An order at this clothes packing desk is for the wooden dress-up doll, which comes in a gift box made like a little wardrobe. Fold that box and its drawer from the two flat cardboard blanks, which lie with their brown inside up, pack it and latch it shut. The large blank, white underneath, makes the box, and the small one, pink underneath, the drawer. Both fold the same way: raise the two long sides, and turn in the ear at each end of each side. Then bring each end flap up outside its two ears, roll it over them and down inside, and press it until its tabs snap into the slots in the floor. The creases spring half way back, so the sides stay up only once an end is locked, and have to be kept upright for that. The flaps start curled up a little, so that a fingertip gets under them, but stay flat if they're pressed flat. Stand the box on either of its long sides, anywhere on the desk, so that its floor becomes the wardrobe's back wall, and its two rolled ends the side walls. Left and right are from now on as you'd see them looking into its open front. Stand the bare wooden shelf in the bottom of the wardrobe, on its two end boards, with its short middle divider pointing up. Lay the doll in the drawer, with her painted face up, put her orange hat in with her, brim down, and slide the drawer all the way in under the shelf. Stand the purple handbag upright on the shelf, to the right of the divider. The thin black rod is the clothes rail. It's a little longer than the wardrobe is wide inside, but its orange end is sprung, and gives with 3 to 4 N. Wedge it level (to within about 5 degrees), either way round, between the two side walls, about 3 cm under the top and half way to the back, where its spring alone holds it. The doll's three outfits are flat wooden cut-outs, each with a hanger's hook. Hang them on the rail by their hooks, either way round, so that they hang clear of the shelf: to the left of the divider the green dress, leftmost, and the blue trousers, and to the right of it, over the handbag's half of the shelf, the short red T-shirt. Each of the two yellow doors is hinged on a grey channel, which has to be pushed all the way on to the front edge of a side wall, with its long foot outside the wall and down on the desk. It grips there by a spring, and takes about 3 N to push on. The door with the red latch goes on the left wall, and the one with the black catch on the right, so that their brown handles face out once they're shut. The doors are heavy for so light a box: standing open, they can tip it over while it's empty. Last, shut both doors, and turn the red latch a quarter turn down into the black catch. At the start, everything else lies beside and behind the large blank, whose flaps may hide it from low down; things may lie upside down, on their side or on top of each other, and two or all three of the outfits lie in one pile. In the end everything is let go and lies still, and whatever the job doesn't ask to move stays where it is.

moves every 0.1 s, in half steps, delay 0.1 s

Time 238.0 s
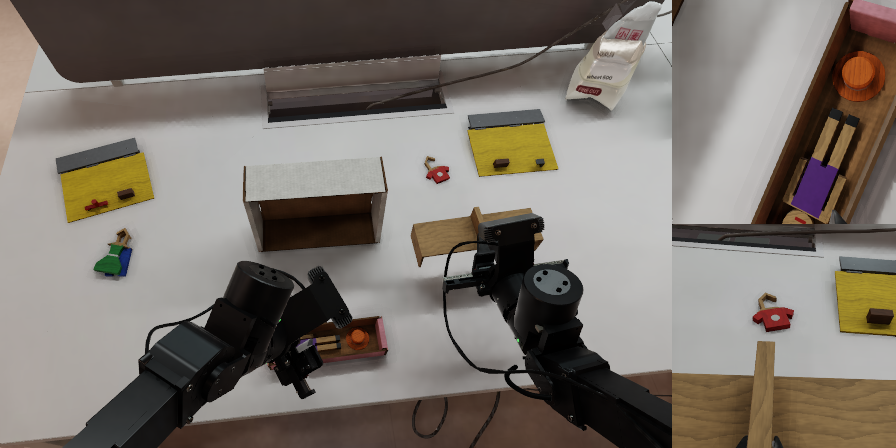C561 R553659333487536592599497515008 L486664304526584548556528422059

R468508436494504501493 L487492507489460466516
R458510440494504500493 L469484510503478470516
R453510444494504500493 L462474512514488474509
R451510450494506500493 L463470515518492475500
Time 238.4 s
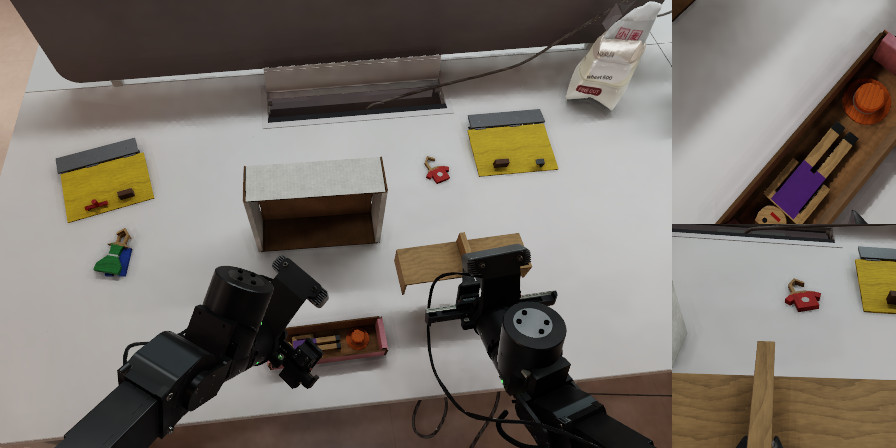C561 R545657321487537592599498515008 L482663304530581550577511437074

R446514458496506499493 L465470515518496475500
R447516462496506499493 L465470515518496475500
R444516473496506499493 L470472514517496479513
R436520485496508499493 L474474511517498484513
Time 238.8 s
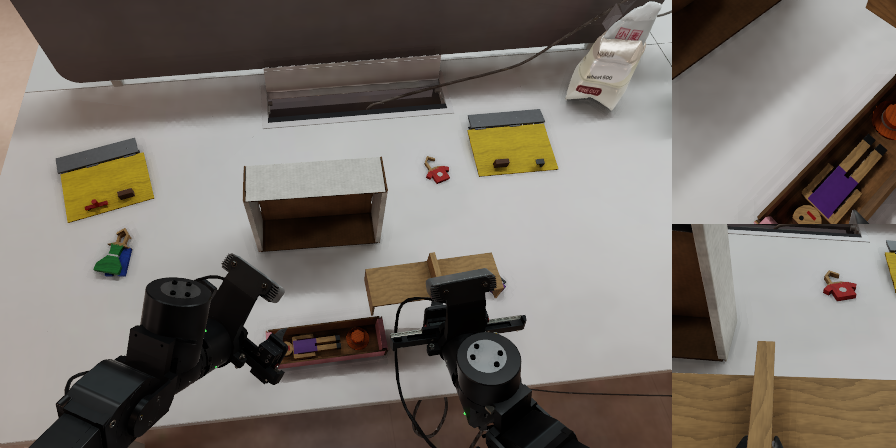C561 R533657313487537592599498514008 L473658306537571560582506442077

R434518492498506499493 L478478510517500484508
R436520501498506499493 L468474512518498483500
R437522513500506498493 L460470512522498482500
R441522519500506498493 L458466513524498482500
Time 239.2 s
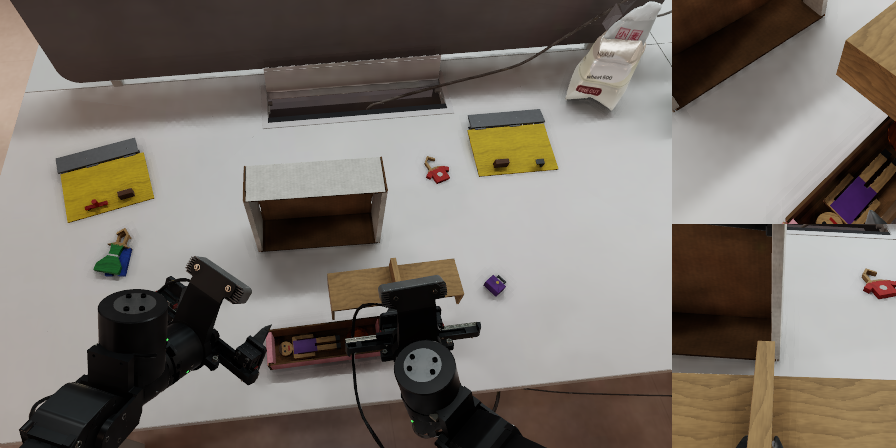C561 R519658312488537592599498513008 L467655307542561567584503445087

R440522525 L458466513526500481500
R442520531 L456464513527500483500
R448524530499504496493 L460464512527500485500
R469522516499504496493 L476472510520502489500
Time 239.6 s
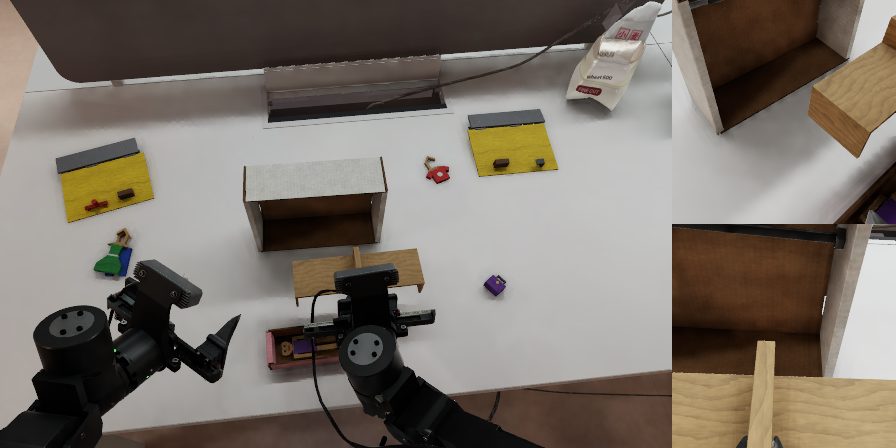C561 R506660318489535593599499512008 L457650308545547576586501449087

R477520514 L493482506511502493500
R477516516 L505490503505504497500
R475518515 L505494503
R480520509 L503494503
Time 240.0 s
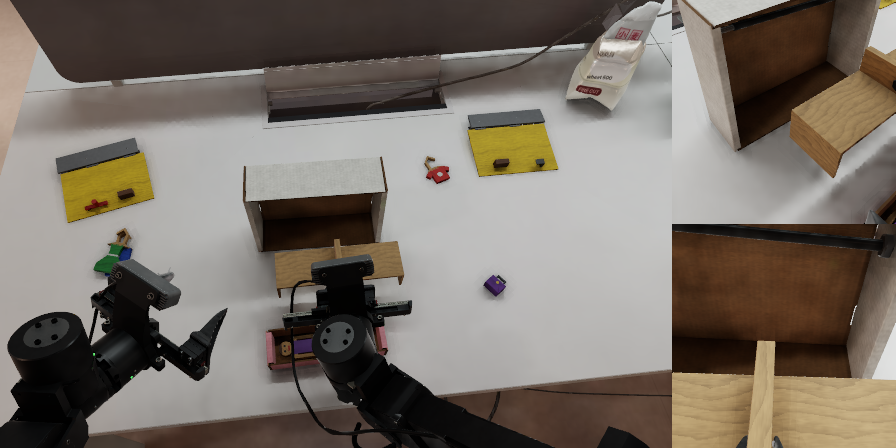C561 R500661321489535593599499512008 L455647309546542579586501449087

R487518507 L503494503
R491516504 L503496503
R491516506499504496493
R491516504
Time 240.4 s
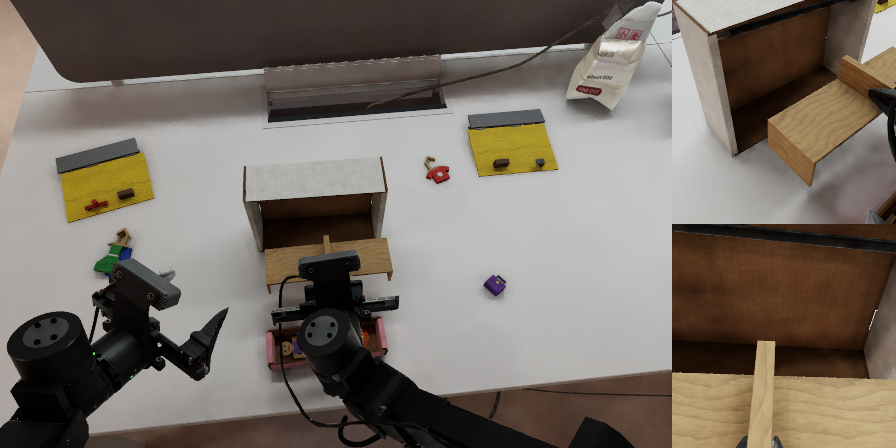C561 R496662323490535593599499512008 L455647309547540579586501448087

R491516504
R493514504
R499514502
R504514499
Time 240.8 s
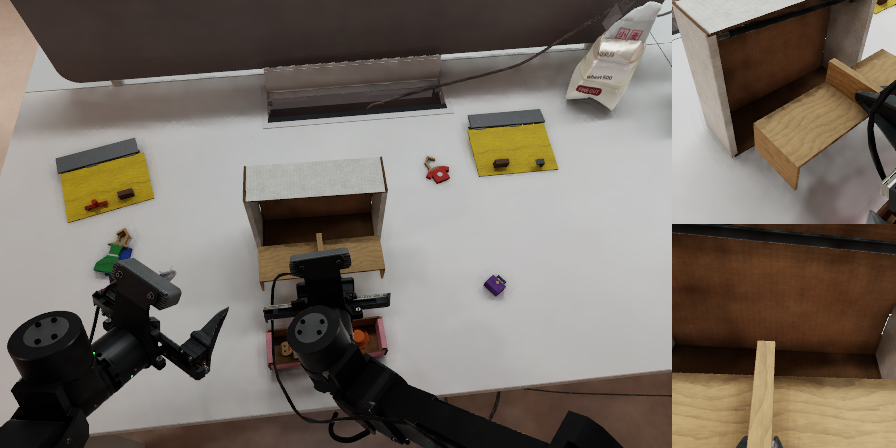C561 R493663324490534593599499511008 L455646309547540579586501448087

R506514499
R506514499
R506514499
R506514499
R504510499
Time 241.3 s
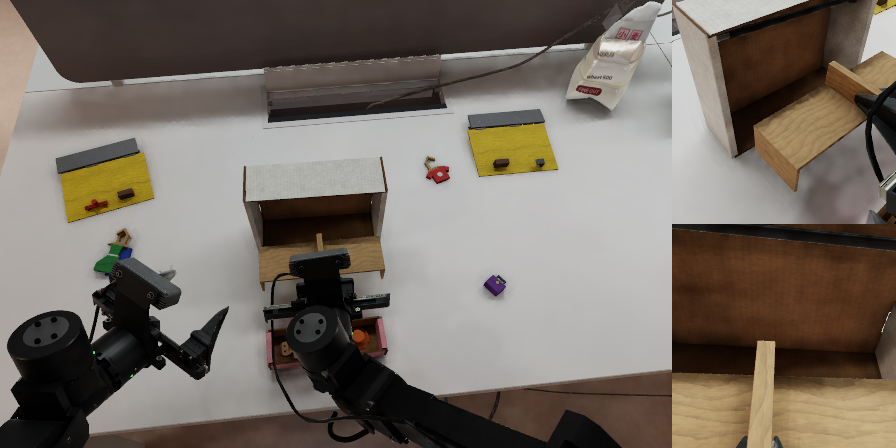C561 R493664325490535593599498511008 L455646309547540579585501448087

R502506500
hold
hold
hold
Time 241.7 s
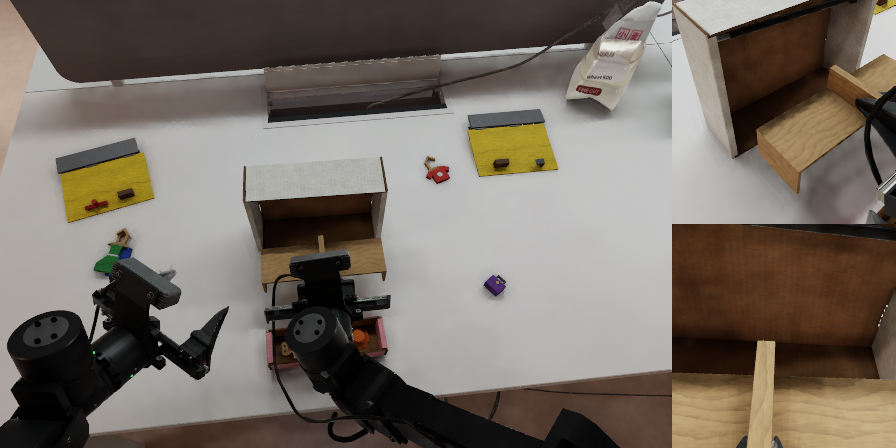C561 R494665324491535593599497510008 L455646309547540579585501448087

hold
R497508511
R494516524500502500493
R493522531500504500493
R494520532
R497512519
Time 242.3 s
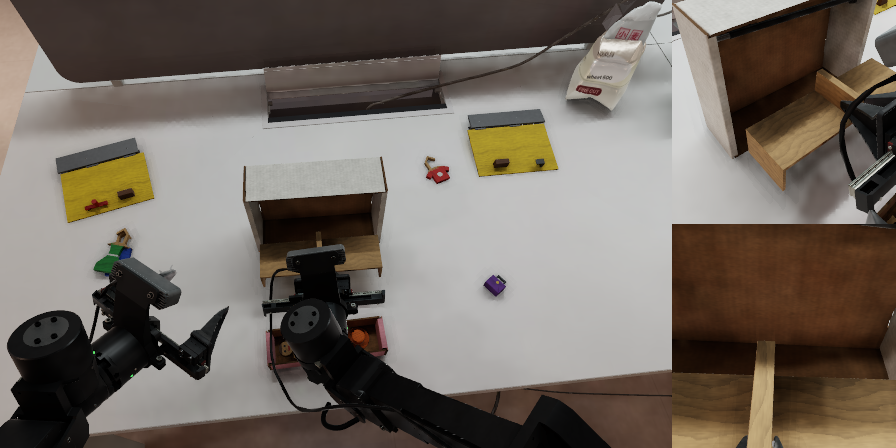C561 R493668328493536593600497509008 L455646310547540579585501448087

R500502508
R498498509
R496500516
R497504519
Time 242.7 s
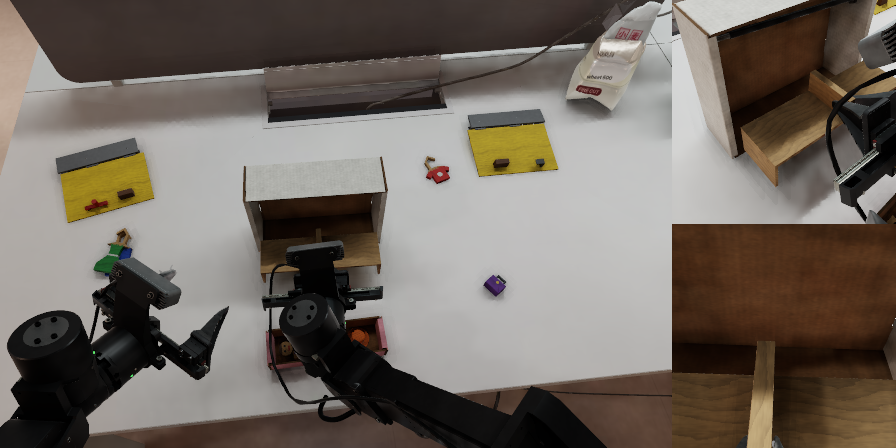C561 R492670331494536593600497508008 L455646310547540579585501448087

R497504519
R497504519
R497502519
R498502525
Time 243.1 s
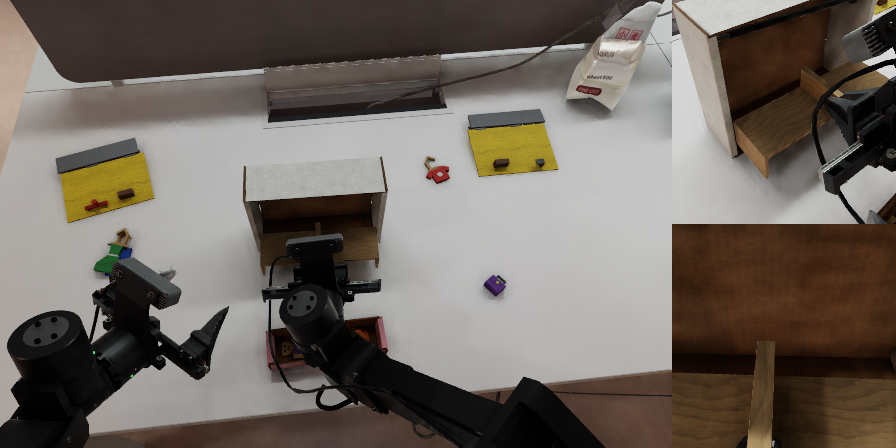C561 R492671334494536593600498507008 L455646310547540579585501448087

R498502532
R498504533
R496504532
R496504532
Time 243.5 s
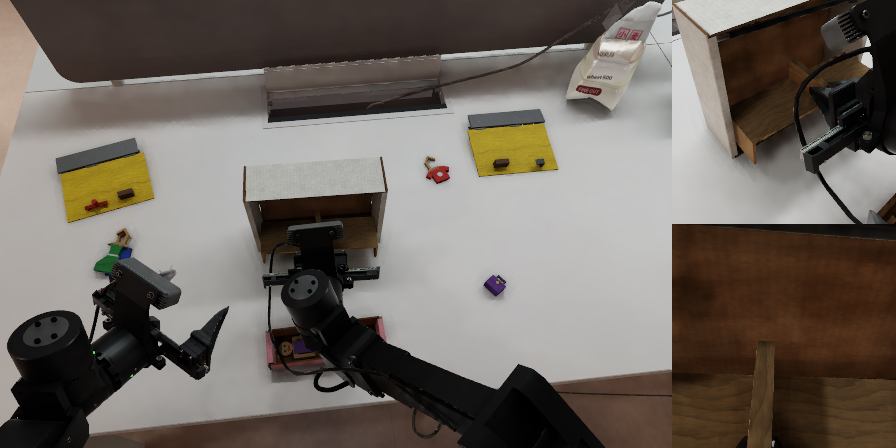C561 R492671340494535593600499507008 L455646310547540579585501448087

R496502532
R499502521
R498502517
R496502516
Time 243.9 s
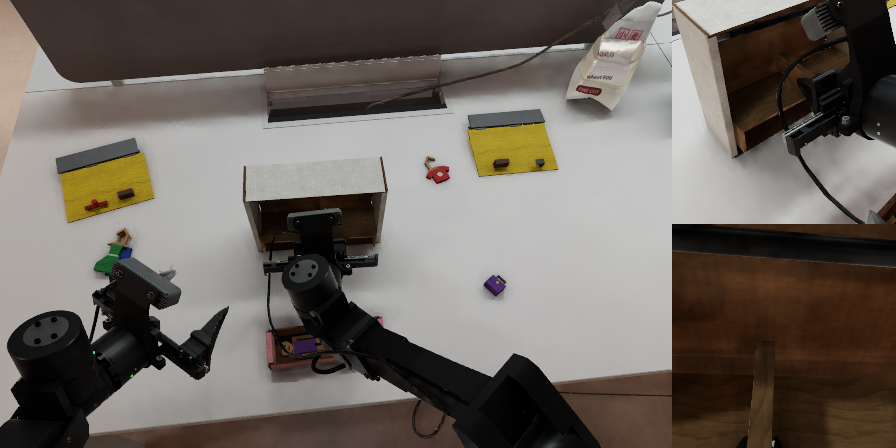C561 R491672345494535593600498507008 L455646310547540579585501448087

R496502517
R500504516
R499508511
R498512507
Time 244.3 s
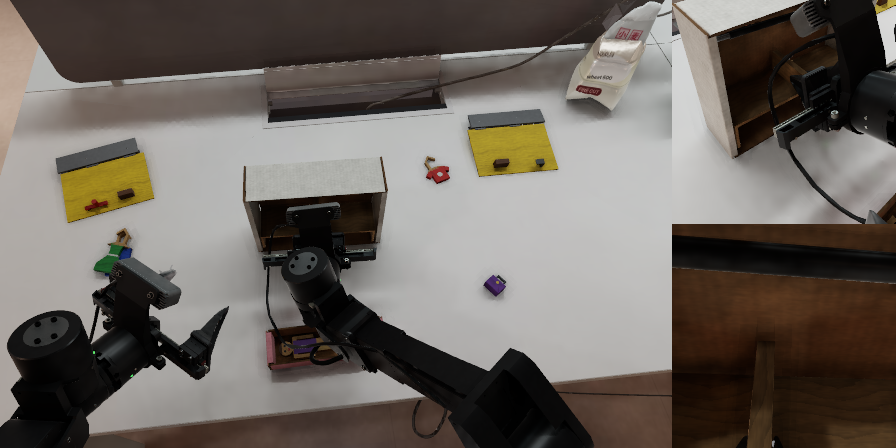C561 R491673347494536593600498507008 L455646310547540579585501448087

R497512505
R497504505
R499500504
hold
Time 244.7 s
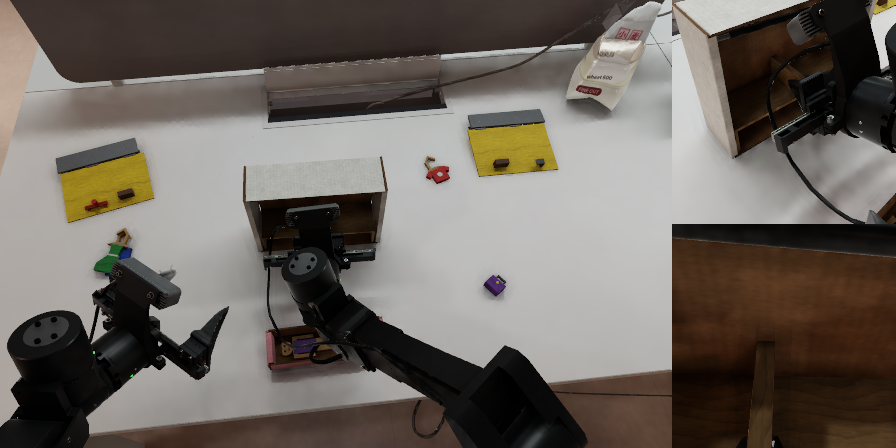C561 R491674348494536593600497507008 L455646310547540579585501448087

hold
R499498502500498500514
R499498502500498500507
hold
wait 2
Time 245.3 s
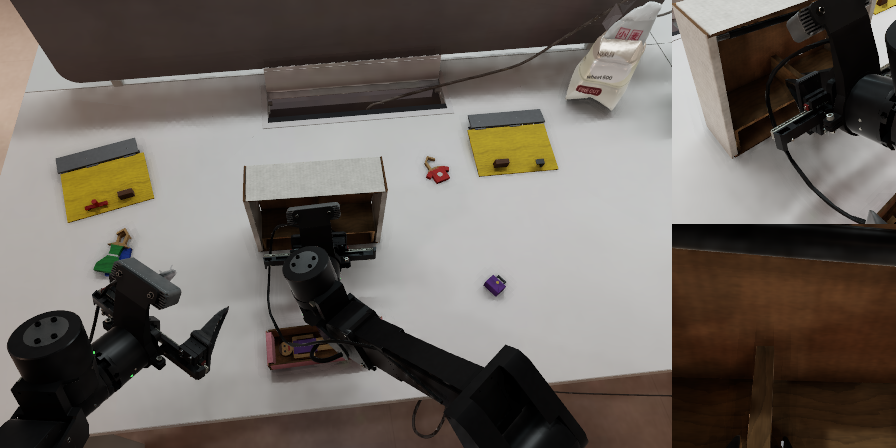C561 R491674348494536593600498507014 L455646310547540579585501448087

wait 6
R501494481
R503488462
R502474442
R502460432
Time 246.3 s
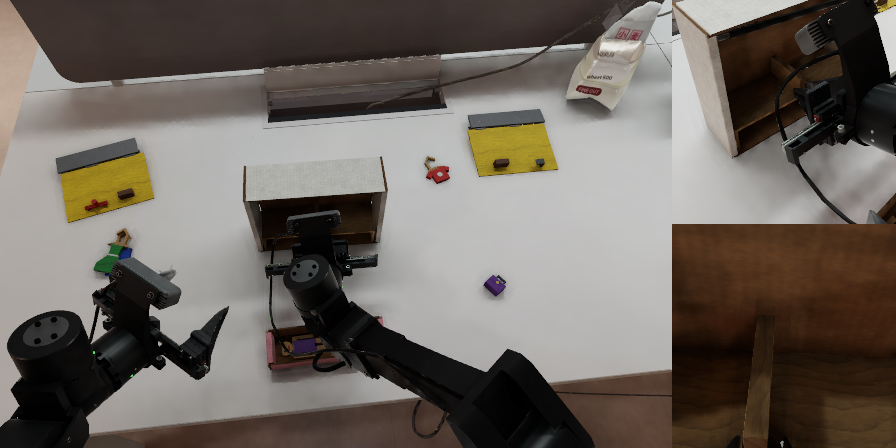C561 R491675344493538592600496509014 L455646310547540579585501448087

R503470456
R518472463493498496505
R536472454483494488505
R533472459483494488500
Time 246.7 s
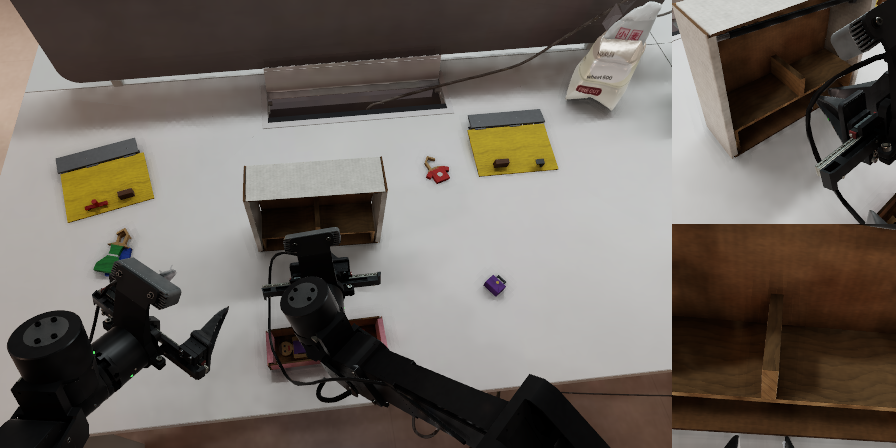C561 R493669334492540592599493511017 L455646310547540579585501448087

R530480453478490487500
R536490439473488482500
R532492453478490487500
R531492451478490487506
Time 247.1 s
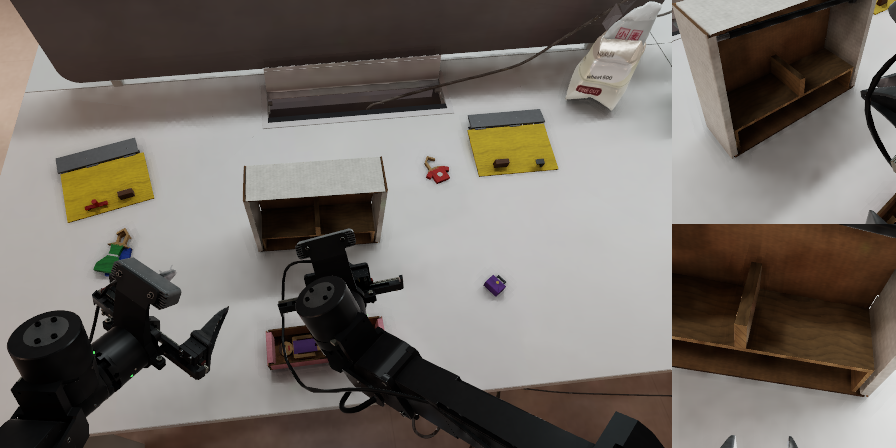C561 R498664326491551586598488518019 L455646310547540579585501448087

R539498441471488482506
R532498453478492487500
R517504477495470456500
R508510490506444424500
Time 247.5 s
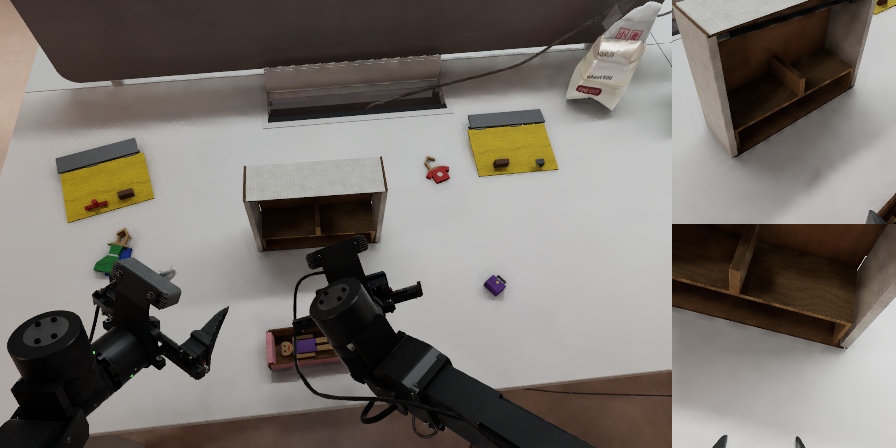C561 R503661318490562578594481528024 L455646310547540579585501448087

R505506495511426404500
R503502495514422400500
R503502497516422399500
R503502497516422399500
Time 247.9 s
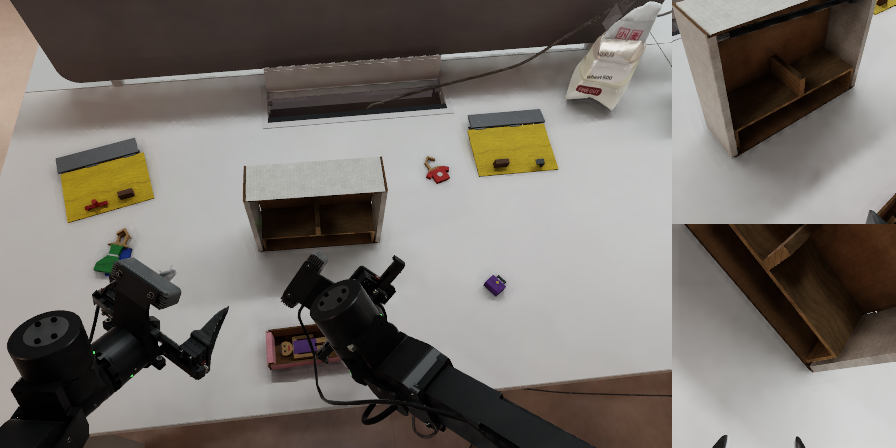C561 R504662317490563577551436558024 L455646310547540579585501448087

R501500498516422399500
R501498498516420399500
R501498498516422399500
R501500498516422399500
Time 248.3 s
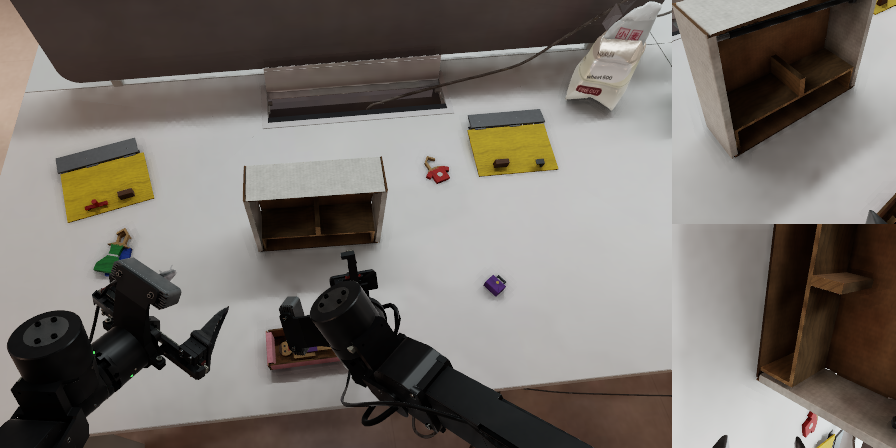C561 R504662317489562578473423558024 L455646310547540579585501448087

R501500498517422401500
R501500498516422399500
R502498500516422399500
R504498499516420399500
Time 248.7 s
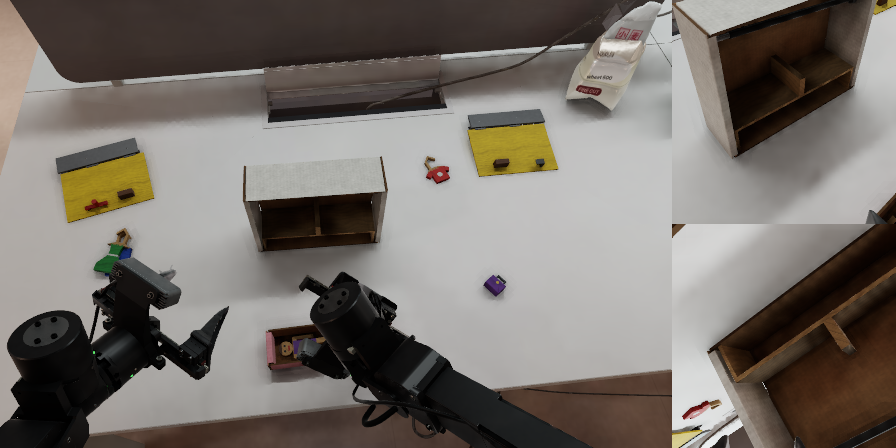C561 R504662317488562577414455523024 L455646310547540579585501448087

R520500472497442431505
R536502446480466460505
R532506453479486481500
R532516453478490485500
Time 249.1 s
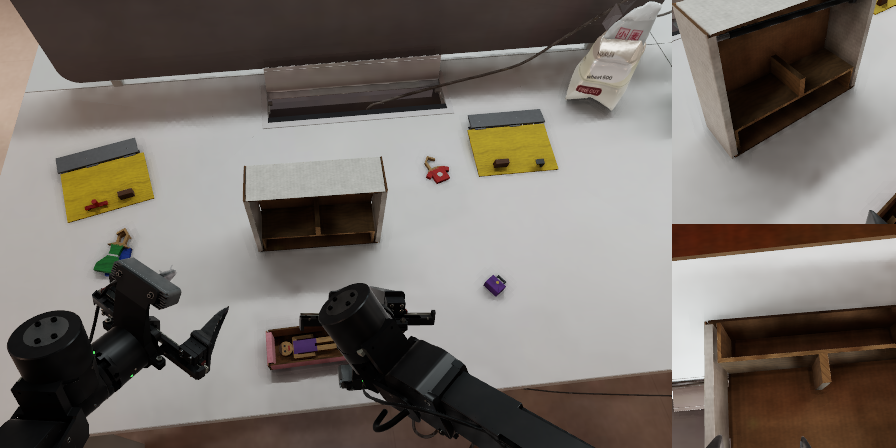C561 R507661313487567573401489493028 L455646310547540579585501448087

R533520451476492485500
R535516448476492487500
R523512468484496492500
R520514472486496493500
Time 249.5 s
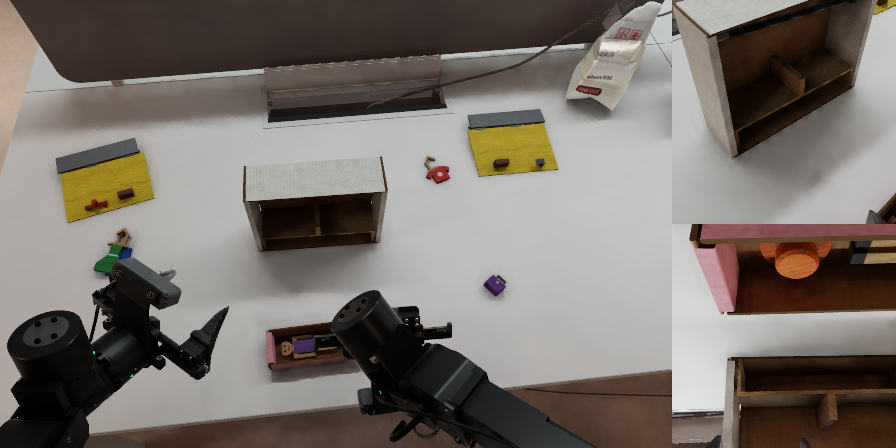C561 R512663305489577562401495488029 L455646310547540579585501448087

R520514472488496493500
R520514472488496493500
R518512475488498493500
R515512478488498493500
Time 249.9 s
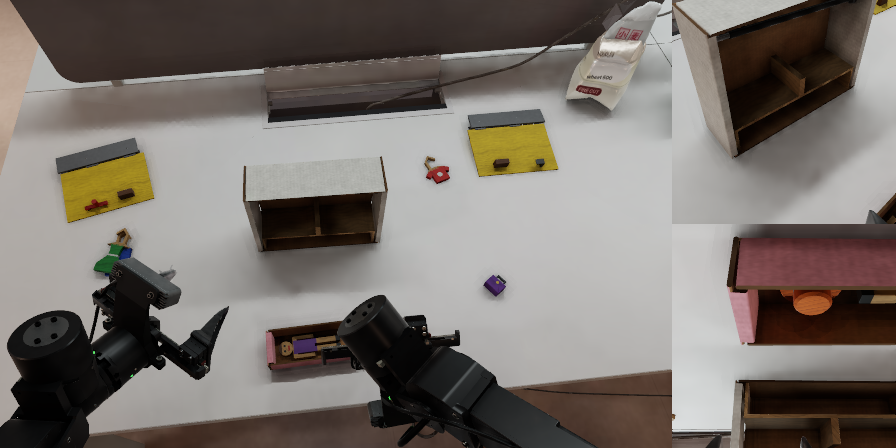C561 R514664301490582557401497486029 L455646310547540579585501448087

R516510480490498494500
R514508482491498496500
R514508482491498496500
R514510482490498494500
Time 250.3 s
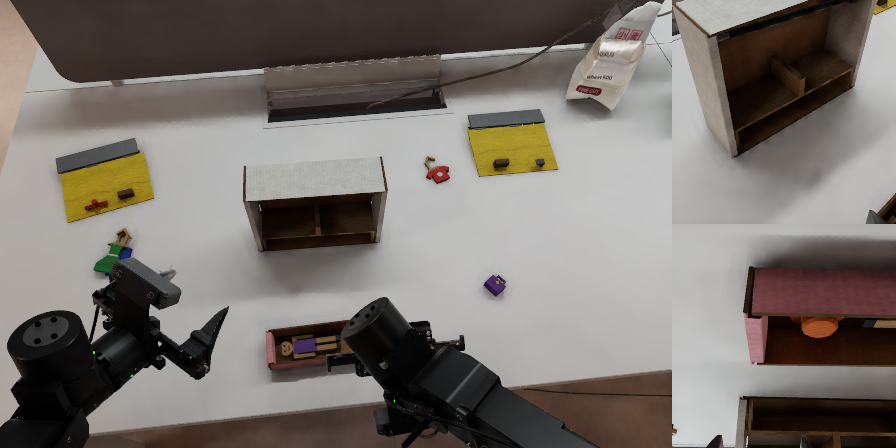C561 R516665298490584553401498485029 L455646310547540579585501448087

R513508486495498495500
R510504491
R507504494
R505502495
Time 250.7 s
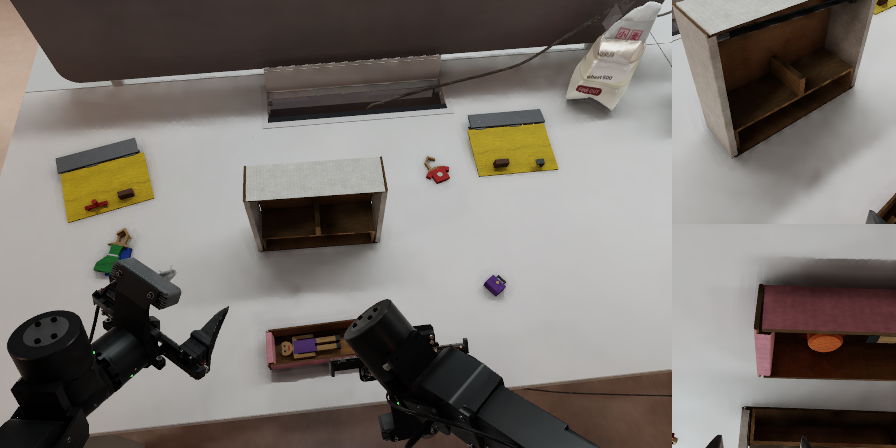C561 R517666297491586551401499484029 L455646310547540579585501448087

R505502495
R505502495
R505504495
R503504497
R501502498
hold
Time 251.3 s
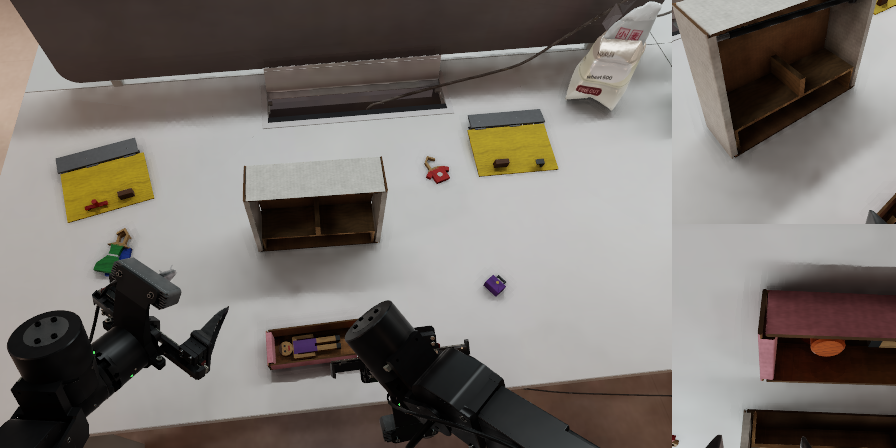C561 R517666297492586551401500484029 L455646310547540579585501448087

hold
R498520509500500500495
R497540519500500500495
R496552524500500500494
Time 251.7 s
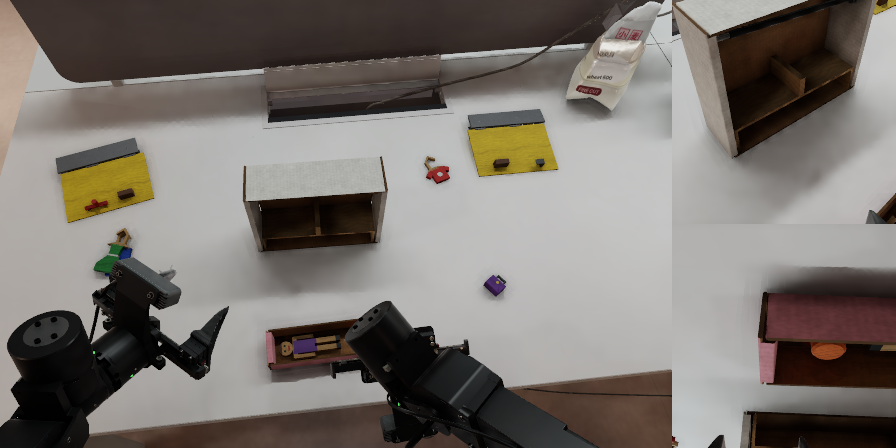C561 R517668297492586550401500484026 L455646310547540579585501448087

R496546524
R495534520
R494526516
R495522514
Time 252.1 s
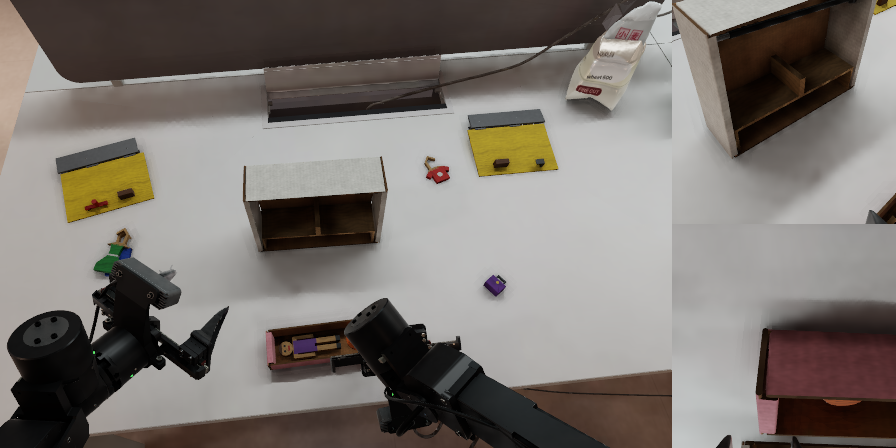C561 R517676301492586550401500484021 L455646310547540579585501448087

R497520513
R498514509
R498512509
R498514509
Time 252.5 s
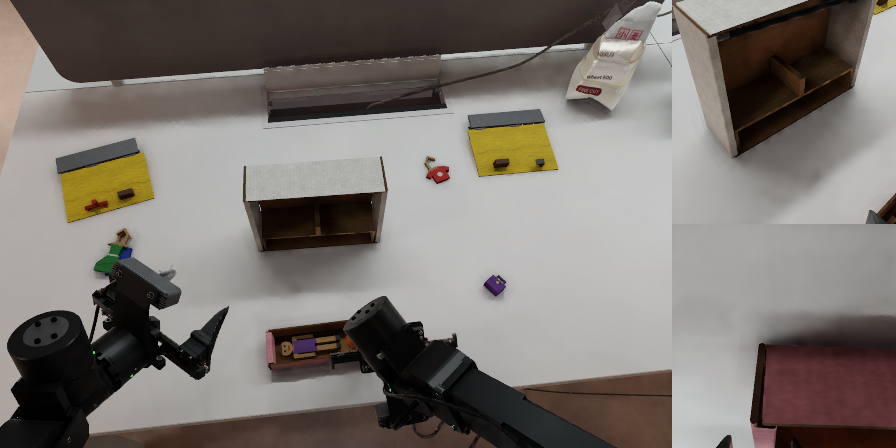C561 R517679302492586550401500484021 L455646310547540579585501448087

R498516509
R496516509
R498512507
R499508504
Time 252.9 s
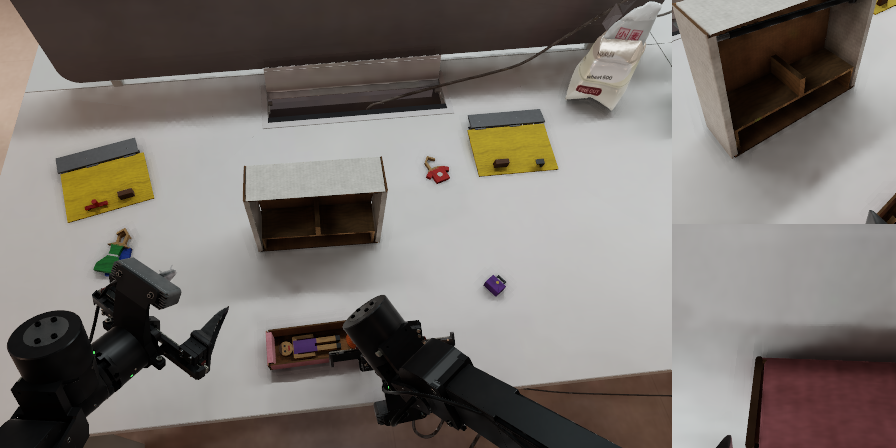C561 R517681303492586550401500484021 L455646310547540579585501448087

R499504504
R499504502
R499504502
R499504502500500500478
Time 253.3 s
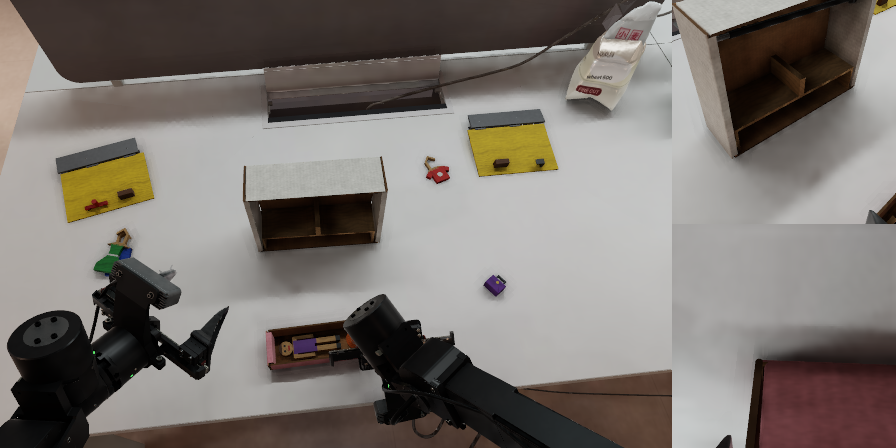C561 R517681304492586550401500484021 L455646310547540579585501448087

R499502502500500500478
R499500502500500500492
R498500500500500500492
R500500500500500500492
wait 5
R500492500 L510522506498486500500
R500484500 L520542514495474503500
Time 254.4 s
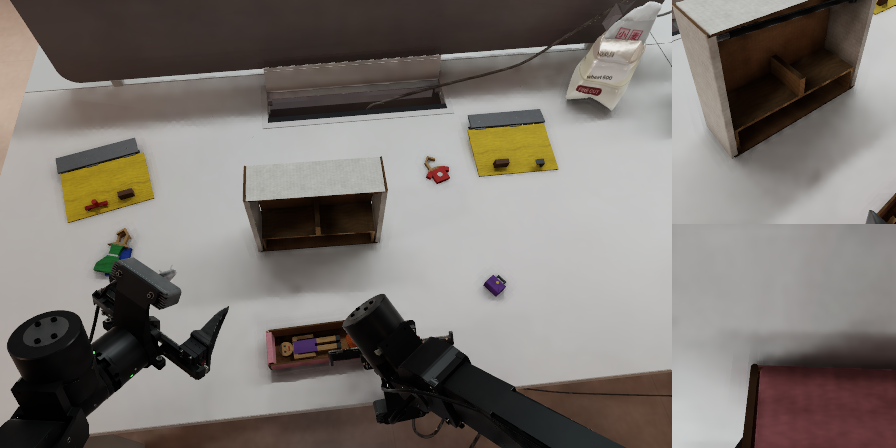C561 R516682304492586550401500484008 L456647310546540579586501449087

R499482527504504501492 L525554517492466502500
R497484554509510502492 L521552517496462501500
R496488573511514501492 L519550518500462500500
R496490575510514500492 L519548520502462500500
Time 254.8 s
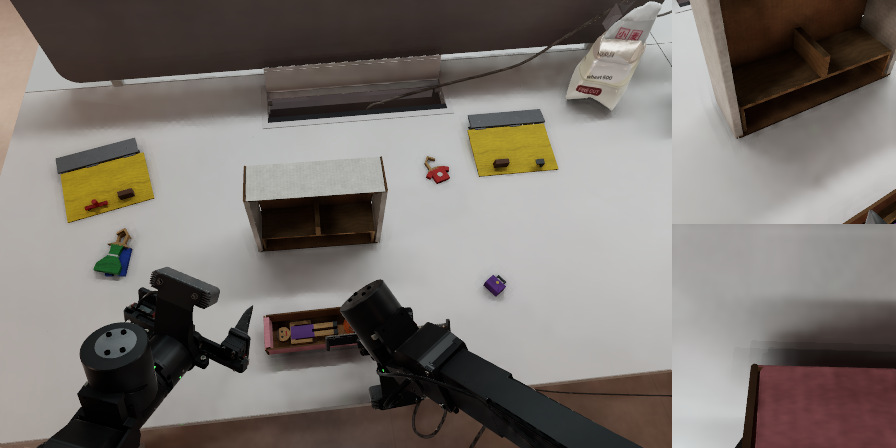C561 R515680310493585553401500487008 L461657312530545584594502466087

R495492563508512500492 L519546520503460497500
R498496550508512500492 L516544517505462497500
R501498529504508499492 L507526511505472497500
R501498522504506501492 L504518509507476496500
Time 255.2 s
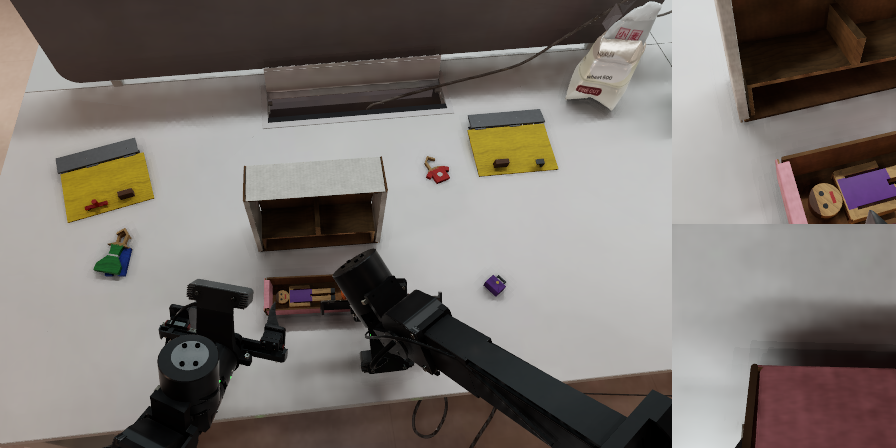C561 R514679321497582557400501493008 L465667315512544589599503485087

R501496522504506501492 L507518511507478496500
R500498525504506501492 L510522508506480499500
R499496523504506501492 L506514509506482499500
R501496512504506501492 L501504506506488499500
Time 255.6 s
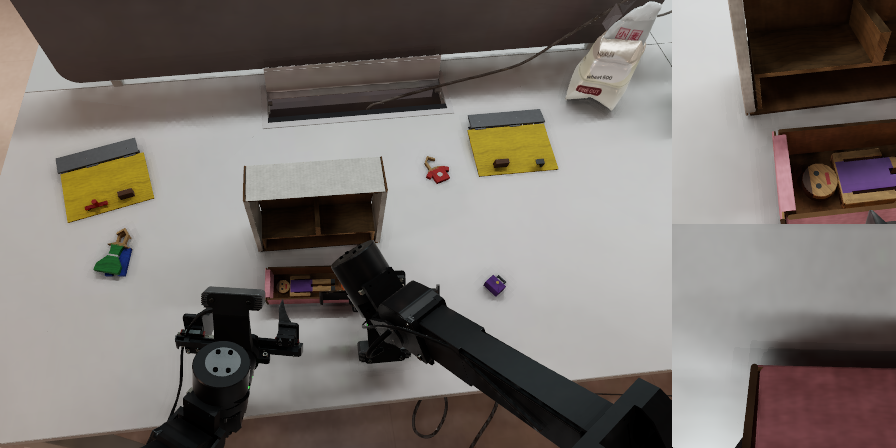C561 R514680325498581558400501495008 L467672316501542591600503497087

R501496512504506501492 L497500503503494497500
R500496516504506501492 L496496501
R499496519504504501492
R499496521504506501492
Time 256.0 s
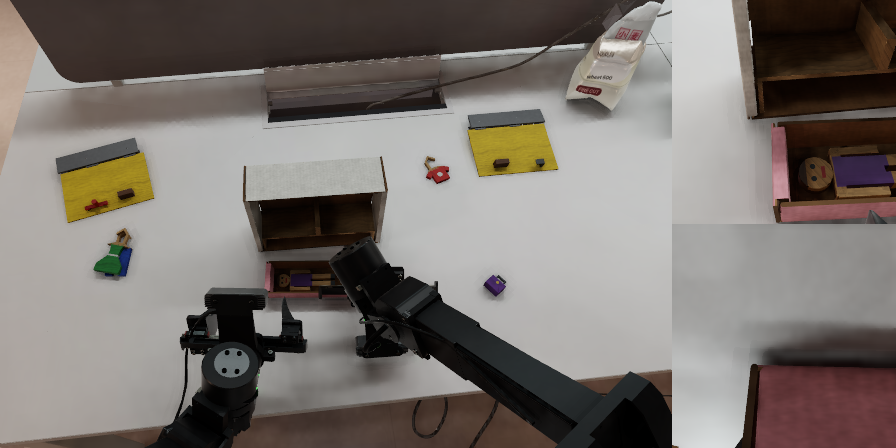C561 R514680327499581559400501497008 L467672317499540592600502500087

R499496521505506503492
R499496515502504501492
R500494510
R501494504
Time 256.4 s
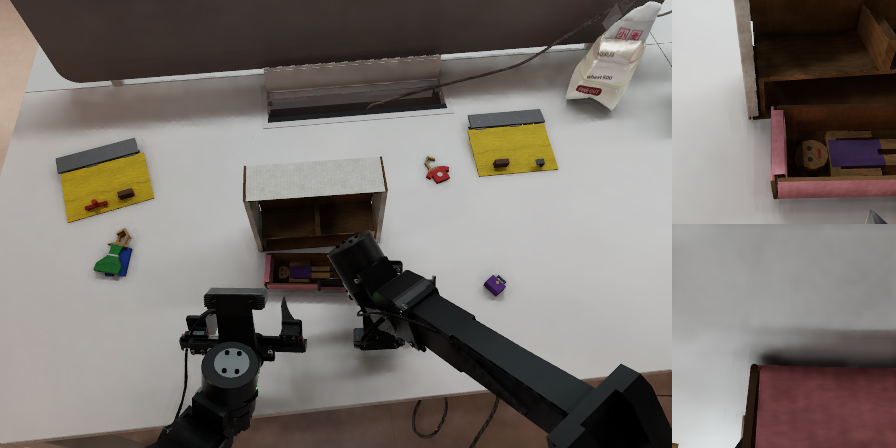C561 R514681330500580560400501499008 L467672317499540592600502501087

R502496501
R502496501
R502496501
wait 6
R498500509502500501492
R498500517
R496502524504500501492
R496508526
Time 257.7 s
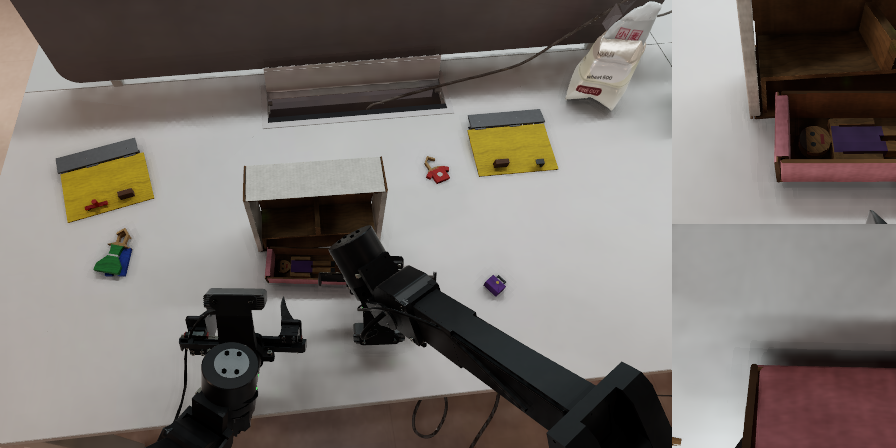C561 R514680332500579561400500500008 L466672317498540592600502501087

R498510523504498499492
R498508523
R496506517
R496504509
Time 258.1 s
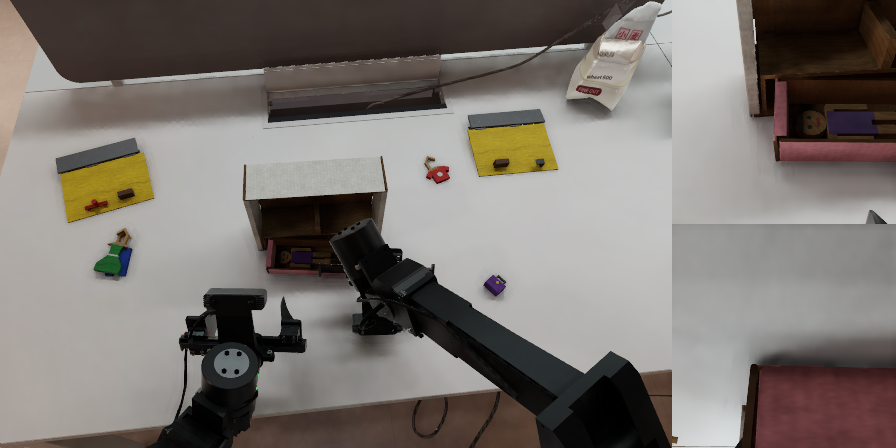C561 R514681336500578563400500501008 L466672317498540592600502501087

R497506505494498501492
R497508505488498501492
R498508500490498500492
R499510496494498500492
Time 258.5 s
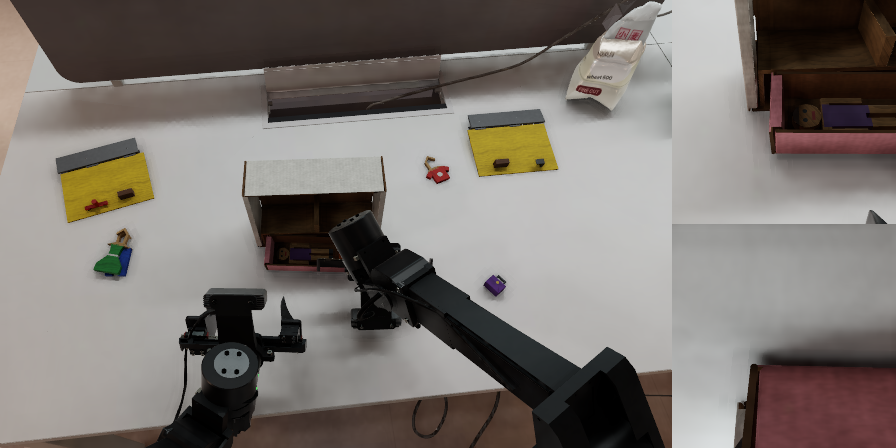C561 R513681338500580560400499500008 L466672317498540592600502501087

R498510500
R495508505
R496506507
R498506507
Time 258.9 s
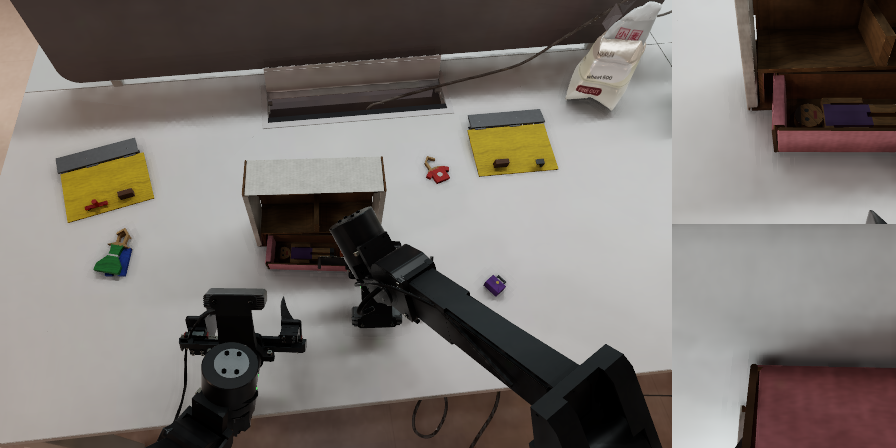C561 R514681338500580559400500501008 L466672317498540592600502501087

R495506503
R490506500
R487506499
R485506498
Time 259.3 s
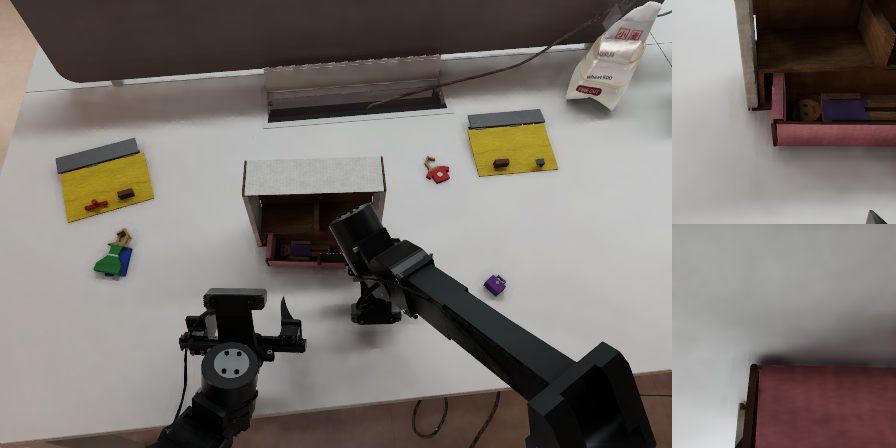C561 R513681339500581559400500501008 L466672317498540592600502501087

R487506497
R491506496
R494506501498494500492
R496506507498490500492
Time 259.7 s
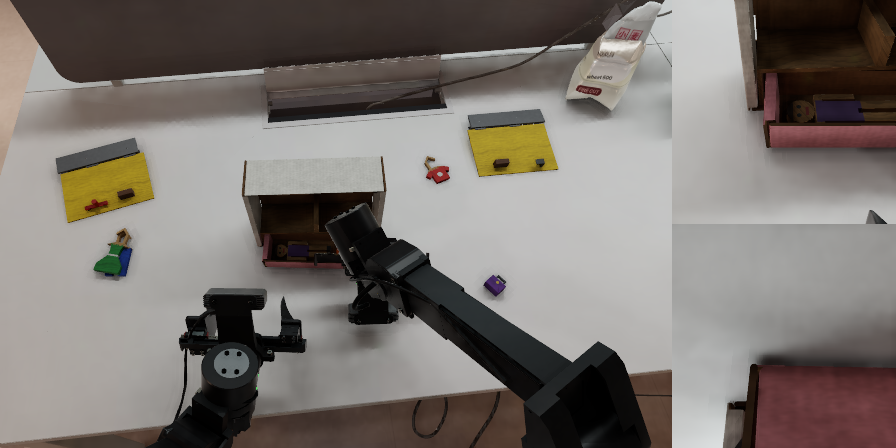C561 R512681339500581559400500500008 L466672317498540592600502501087

R497506513500488500492
R498504515500488500492
R498504517500486500492
R498504515500486500492
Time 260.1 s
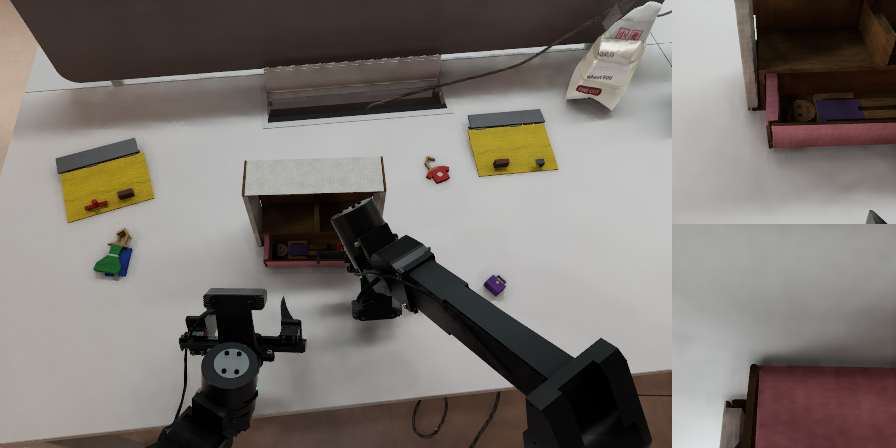C561 R513681341497581559400499495008 L466672317498540592600502501087

R496504509500490500492
R495504505
R494506501
R494504501
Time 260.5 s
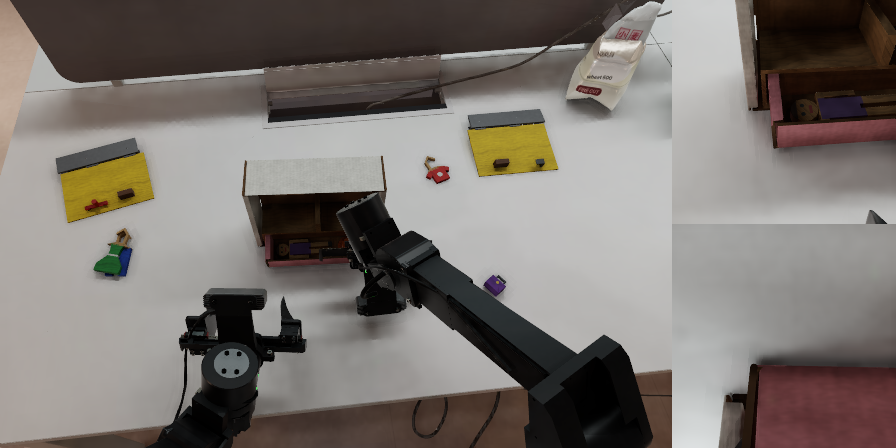C561 R513681343495581559400499492008 L466672317498540592600502501087

R494504501500496500514
R496504499500496500509
R496504499500498500506
R498506499
